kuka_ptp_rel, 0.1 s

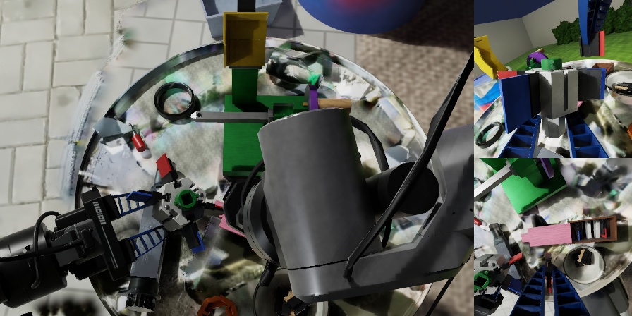R joints -118 -47 87 -121 88 -69 -139, 310 4 177, 26 7 -96, -45 -87 -19, 9. L joints -15 74 -51 -102 15 -40 74, 348 133 115, 44 -90 -9, -88 -40 -26, 30. Camera 126 34 797, 41 1 -91, 3 -100 0

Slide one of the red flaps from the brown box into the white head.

R: PTP_REL {A1 0.44, A2 1.36, A3 -2.88, A4 0.97, A5 0.49, A6 -0.77, A7 2.73}
R: GRIP(0.0)
L: GRIP(0.0)
